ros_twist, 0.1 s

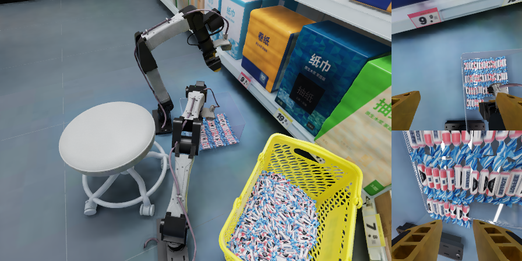R 149 218 66, -7 25 -97, 3 -97 -25, 38. L 275 346 312, 44 -3 -90, -3 -100 2, 94. Camera 38 -500 821, 11 65 -75, 99 -17 0

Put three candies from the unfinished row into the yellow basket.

right_twist: {linear: {x: -0.012, y: 0.005, z: -0.074}, angular: {x: -0.07, y: 0.09, z: -0.02}}
right_gripper: {position: 0.037}
left_twist: {linear: {x: 0.000, y: 0.000, z: 0.000}, angular: {x: 0.00, y: 0.00, z: 0.00}}
left_gripper: {position: 0.094}
